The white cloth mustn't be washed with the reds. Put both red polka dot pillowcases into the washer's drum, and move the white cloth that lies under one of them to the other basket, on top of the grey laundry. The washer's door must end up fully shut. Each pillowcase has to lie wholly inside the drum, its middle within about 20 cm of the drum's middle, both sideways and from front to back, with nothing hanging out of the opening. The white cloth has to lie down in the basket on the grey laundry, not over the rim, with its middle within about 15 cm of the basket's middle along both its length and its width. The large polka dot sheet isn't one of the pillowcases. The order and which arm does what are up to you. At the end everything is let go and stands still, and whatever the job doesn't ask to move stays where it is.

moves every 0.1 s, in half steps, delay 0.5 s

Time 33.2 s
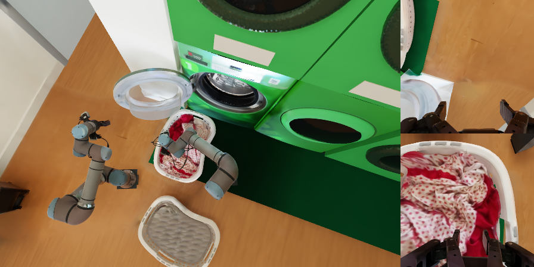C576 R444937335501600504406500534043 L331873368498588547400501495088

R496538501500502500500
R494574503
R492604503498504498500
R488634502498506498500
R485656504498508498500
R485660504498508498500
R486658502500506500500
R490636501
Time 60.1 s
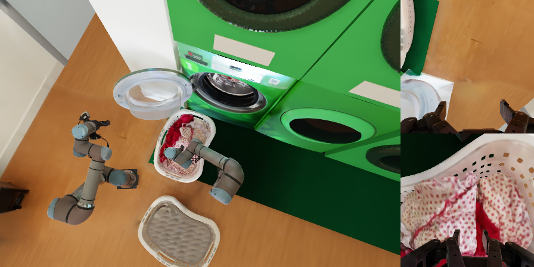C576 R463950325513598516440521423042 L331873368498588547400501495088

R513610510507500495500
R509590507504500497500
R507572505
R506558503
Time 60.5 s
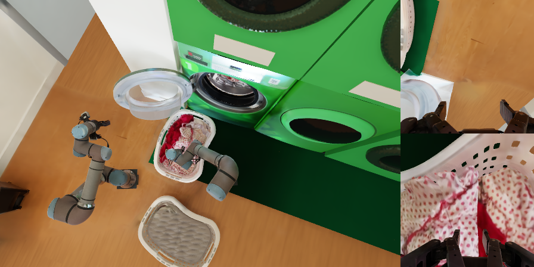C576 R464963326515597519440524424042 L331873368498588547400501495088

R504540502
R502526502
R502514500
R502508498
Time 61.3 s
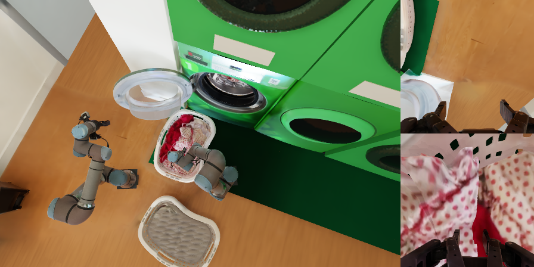C576 R466983328517596523441529425042 L331873368498588547400501495088

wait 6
R502504500
R502506500
R502508500
R502510500
R504510500
R504508500
R504506500
R504504500
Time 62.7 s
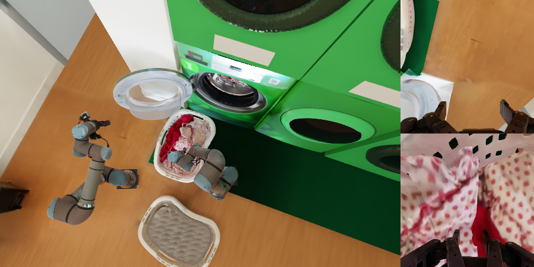C576 R466983328517596523441529425042 L331873368498588547400501495088

R502504500
R502504500
hold
hold
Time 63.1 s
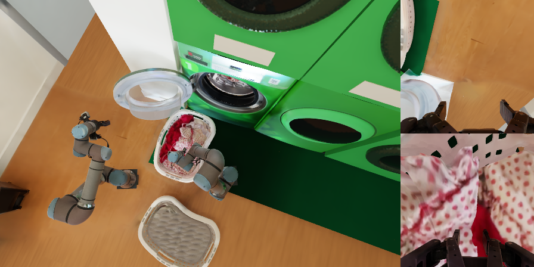C576 R466984328517596523441529425042 L331873368498588547400501495088

hold
R502504500
R504506500
R504506500
R504508500
R504510500
R504508500
R504508500
R504506500
R504506500
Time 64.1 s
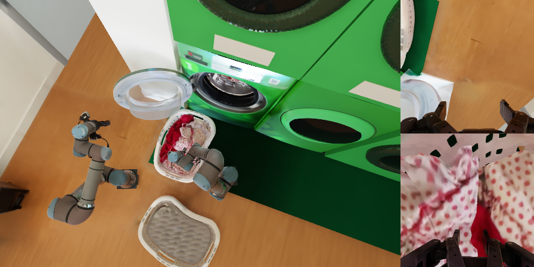C576 R466985328517596523441529425042 L331873368498588547400501495088

R504504499
R504504499
R504504499
R504504499
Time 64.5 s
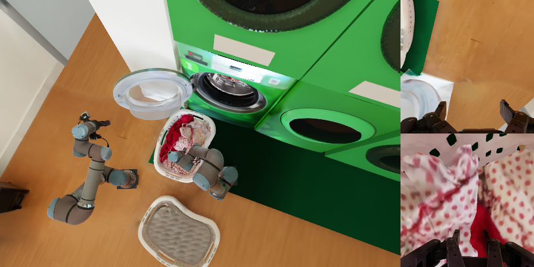C576 R466985328517596523441529425042 L331873368498588547400501495088

R504504499
R504504499
R504504499
R504504499
R504504499
R504504499
R504506499
R506508499
R506510501
R506512501
R506510501
R506510499
R506510499
R506510499
R506510499
R506510499
R506510499
R506510499
R506510499
R506510499
R506510499
R506510499
R504510499
R504508499500500498460
R506508499500500498460
R506508499500500498460
R506508499
R504510497498500500468
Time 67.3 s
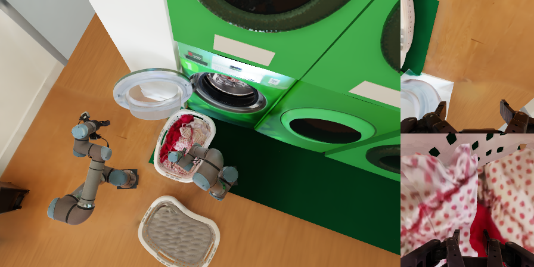C576 R466986328517596523441529425042 L331873368498588547400501495088

R502512496498500500482
R504512500498500500491
R502510500498500498491
R502508498498500498491
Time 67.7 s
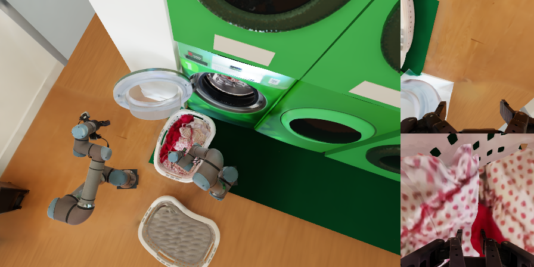C576 R467985329517596524441529425025 L331873368498588547400501495088

R504506499
R504506499
R504506499
R504508499
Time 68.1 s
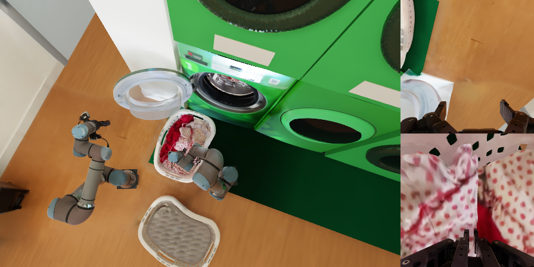C576 R467986328517596524441529425010 L331873368498588547400501495088

R502506498
R502506498
R504506499
R504506499
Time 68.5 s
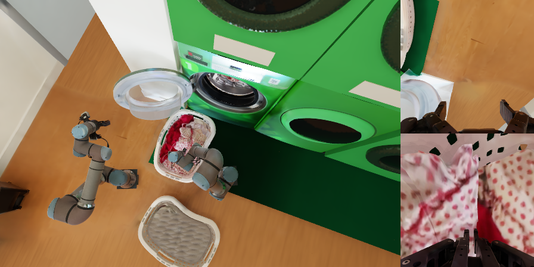C576 R467986328517596523441529425010 L331873368498588547400501495088

R504506499
R504506499
R506486503
R509464505
R511436509
R512412516
R510394519500498502492
R509384521
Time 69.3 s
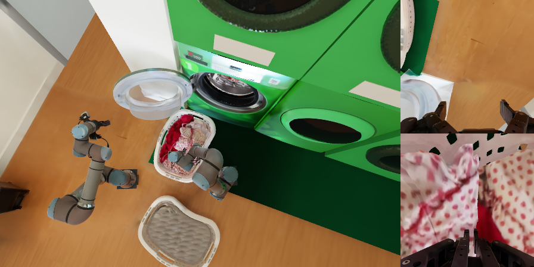C576 R466986328517596523441529425009 L331873368498588547400501495088

R509370521498496504492
R507360521496494503492
R507350521495492505492
R506344519493490505492
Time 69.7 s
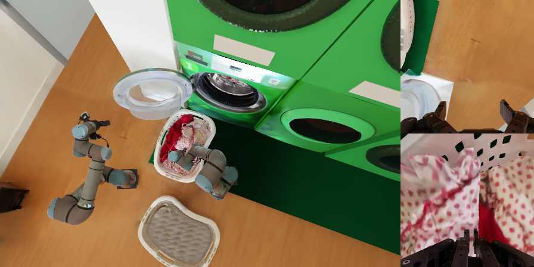C576 R468980329518596523441529424009 L331873368498588547400501495088

R508340519493488505492
R510338519493488505492
R513338522496488503492
R517338524498486504492
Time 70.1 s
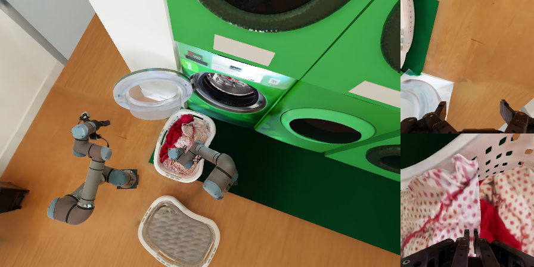C576 R469964332517596522443527423009 L331873368498588547400501495088

R525336527500484500492
R530334532504484500492
R540332537506482497492
R547330540511480495492
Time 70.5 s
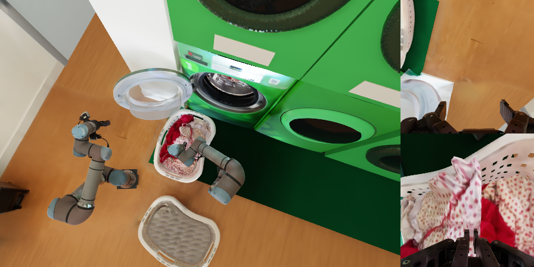C576 R470947333514597520445524420009 L331873368498588547400501495088

R555330545513480494492
R559330548515478494492
R561334548517478494492
R561338548517478494492
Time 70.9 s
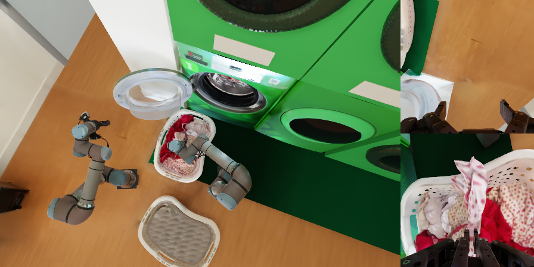C576 R472928337513597520450524416009 L331873368498588547400501495088

R553358541515482494492
R548376536513484494492
R533412524511488495492
R522442517506492497492
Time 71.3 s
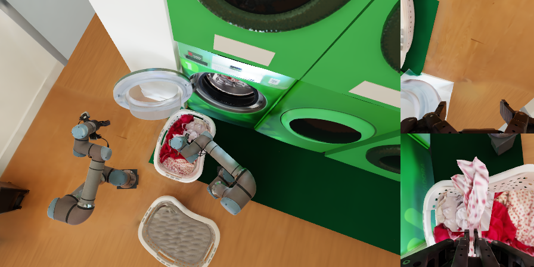C576 R478909342513596526458529414009 L331873368498588547400501495088

R513466510504496499492
R507482505
R506490503
R504492502
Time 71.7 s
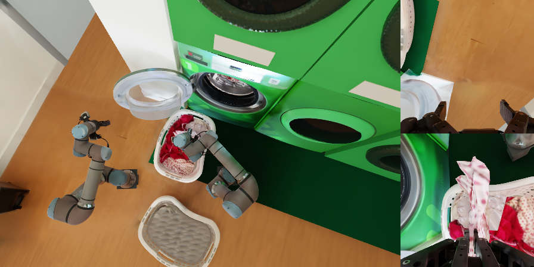C576 R484892347513594532466535413009 L331873368498588547400501495088

R502494502
hold
hold
hold
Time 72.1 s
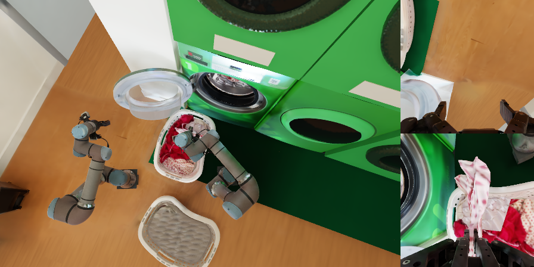C576 R486887348513593534469537412009 L331873368498588547400501495088

hold
hold
hold
hold
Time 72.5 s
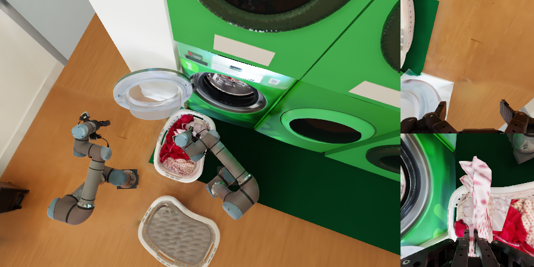C576 R487886348513593535469537413009 L331873368498588547400501495088

hold
hold
hold
hold
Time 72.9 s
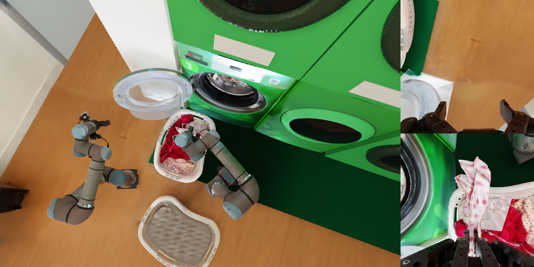C576 R487886348513593535469537413009 L331873368498588547400501495088

hold
hold
hold
hold
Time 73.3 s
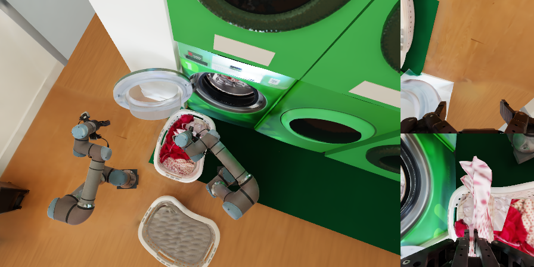C576 R487886348513593535469537413009 L331873368498588547400501495088

hold
hold
hold
hold
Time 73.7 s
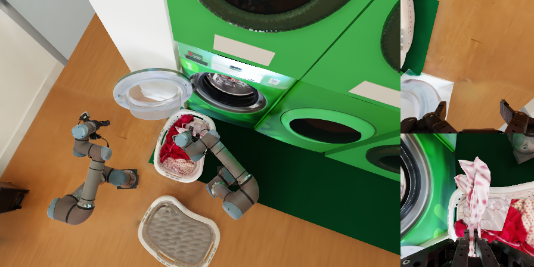C576 R487886348513593535469537413009 L331873368498588547400501495088

hold
hold
hold
hold
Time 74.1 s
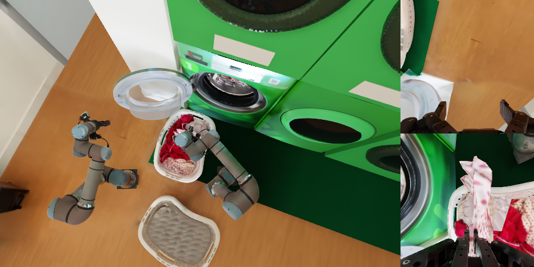C576 R487886348513593535469537413009 L331873368498588547400501495088

hold
hold
hold
hold
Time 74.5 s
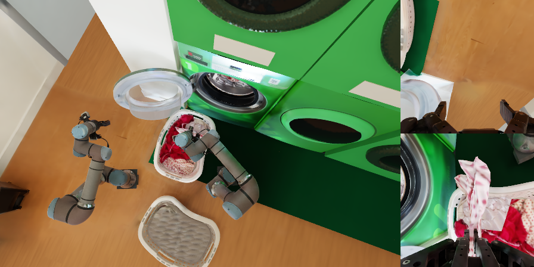C576 R487886348513593535469537413009 L331873368498588547400501495088

hold
hold
hold
hold
